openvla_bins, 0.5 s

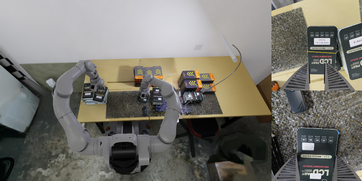R 84 60 1562, 0 41 91, -97 -20 9, 96. L -320 -16 1385, 2 39 92, -98 -19 11, 39. Camera 1379, 1 -53 -85

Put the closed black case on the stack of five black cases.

120 134 123 129 117 120 187 128 128 128 128 128 128 84
